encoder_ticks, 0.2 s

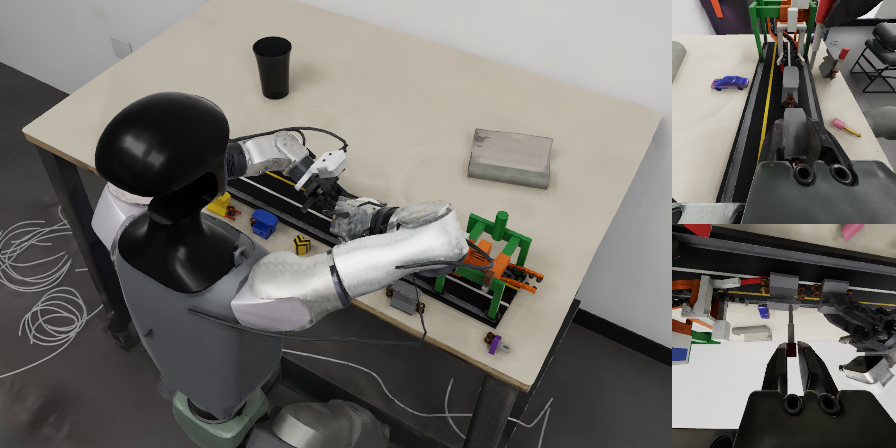R joints -103 -65 119 -39 -55 17 46, 321 -90 119, 74 16 -65, -20 98 2, 10. L joints -61 28 -59 49 -40 -1 -63, 348 -16 49, 3 -86 -50, -100 -4 1, 22. Camera -354 -464 923, 56 39 -73, 57 -82 0
876,1312,3406,1609,1427,2236,2574,10,1351,2365,1377,2607,1592,2038,1333,22

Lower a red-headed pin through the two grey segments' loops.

876,1312,3406,1609,1427,2236,2574,0,1352,2367,1378,2603,1590,2036,1336,0
